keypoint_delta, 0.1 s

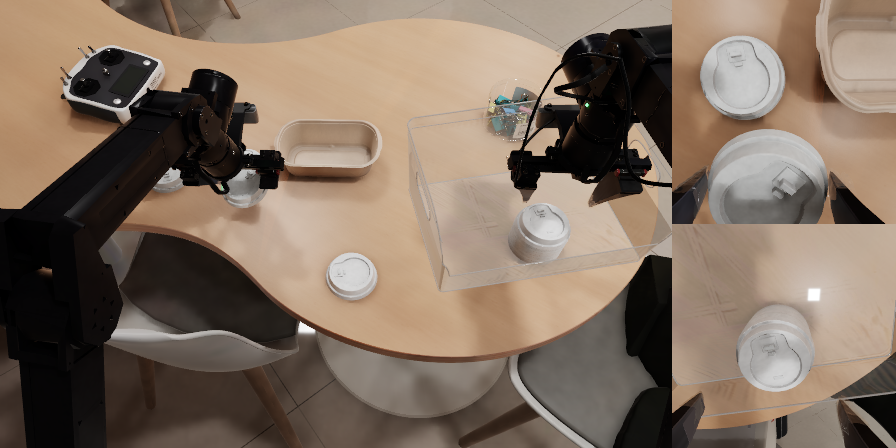R 286 570 423, 0 100 4, 100 0 -8, 87. L -182 635 523, 10 93 36, 99 -6 -13, 80. Camera 699, -4 83 56, 100 5 0

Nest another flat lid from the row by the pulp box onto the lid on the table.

R500500500496500500505500500 L528500481483503497511501491
